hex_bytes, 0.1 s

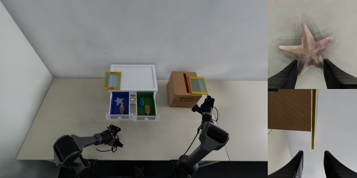R 536 859 515, 35 8 94, 1 -100 8, 28. L -128 1023 259, 4 99 14, 91 2 -40, 36. Camera 1055, 1 82 57, 100 -2 0

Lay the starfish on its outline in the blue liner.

800800800800800800B9A8078027FF800800800FF2
